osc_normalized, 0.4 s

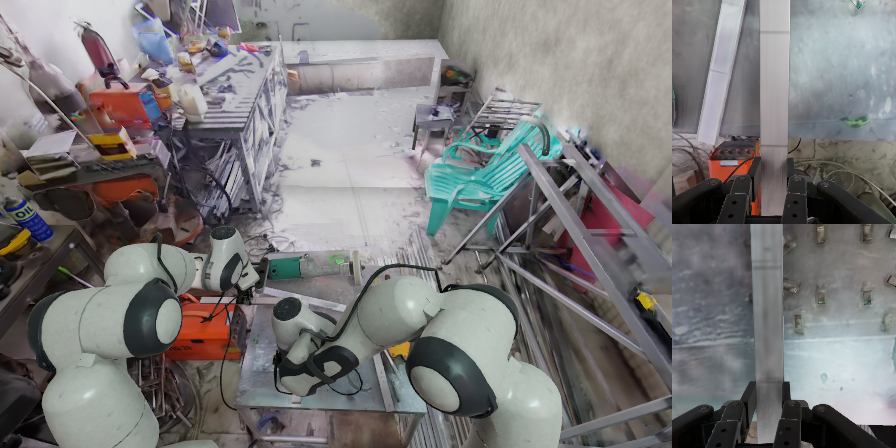R 311 99 72, -4 1 -100, 2 -100 -1, 26. L 553 299 90, 0 0 -100, -100 0 0, 26. Camera -75 -44 1107, 70 3 -71, 2 -100 -2

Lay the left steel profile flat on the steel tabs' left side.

[0.036, 0.299, -0.025, -0.001, 0.000, -0.007, 0.99, 0.000, 0.000, 0.000, 0.000, 0.000, 0.000, 1.00]
